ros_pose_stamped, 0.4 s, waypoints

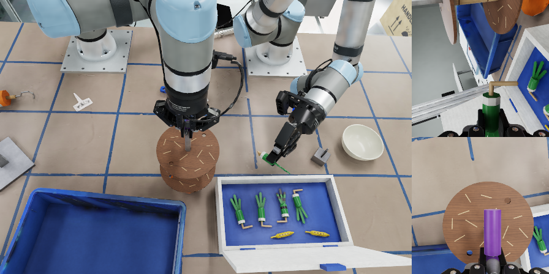R 570 6 303, 0 1 -100, 18 98 0, 15. L 591 221 206, 70 -66 -29, -6 35 -93, 18. Camera 878 10 813, -50 6 -86, 2 100 6
right_pose: {position: {x: 0.5696, y: 0.0062, z: 0.3030}, orientation: {x: -0.089, y: -0.996, z: -0.002, w: 0.001}}
right_gripper: {position: 0.0148}
left_pose: {position: {x: 0.5905, y: 0.2214, z: 0.2056}, orientation: {x: -0.236, y: 0.769, z: -0.517, w: 0.293}}
left_gripper: {position: 0.0178}

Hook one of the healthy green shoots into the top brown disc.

right_pose: {position: {x: 0.5696, y: 0.0062, z: 0.3031}, orientation: {x: -0.089, y: -0.996, z: -0.003, w: 0.000}}
right_gripper: {position: 0.0000}
left_pose: {position: {x: 0.5284, y: 0.0974, z: 0.2618}, orientation: {x: -0.215, y: 0.677, z: -0.622, w: 0.329}}
left_gripper: {position: 0.0000}
